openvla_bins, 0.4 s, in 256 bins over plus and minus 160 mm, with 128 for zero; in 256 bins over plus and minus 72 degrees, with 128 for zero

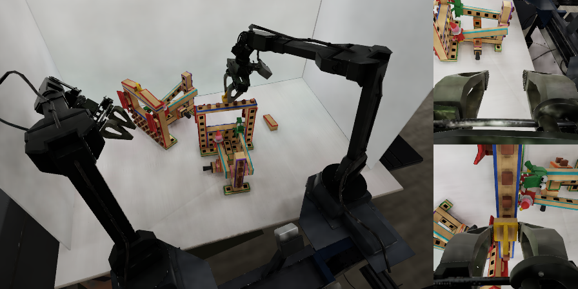R 42 -169 888, -25 66 71, 17 75 -64, 30. L -245 -38 711, 79 47 41, 7 59 -81, 44. Camera 828, -1 -65 -76

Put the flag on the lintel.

128 128 128 128 128 128 0 128 128 128 128 128 128 166
